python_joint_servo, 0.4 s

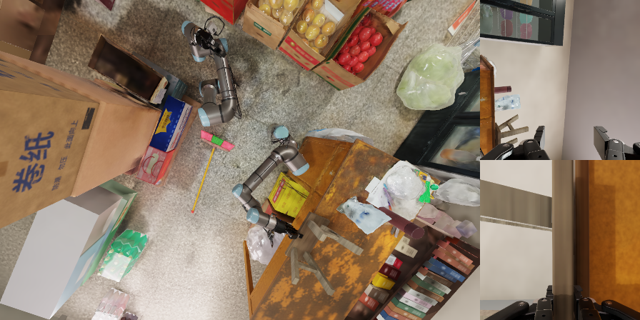R joints 261 -74 56 -162 24 -90, -440 -606 793, 25 -97 0, 0 0 -100, 24. L joints 141 -123 129 -145 -241 -243, 29 338 705, -5 -81 59, -4 59 81, 60. Camera -206 97 1644, -13 -18 -97, 64 -77 6
right.servo_j([4.547, -1.298, 0.981, -2.820, 0.414, -1.572])
right.gripper.move(0.024)
left.servo_j([2.453, -2.142, 2.256, -2.527, -4.207, -4.235])
left.gripper.move(0.060)

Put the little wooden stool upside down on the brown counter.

right.servo_j([4.548, -1.306, 1.004, -2.838, 0.412, -1.572])
right.gripper.move(0.000)
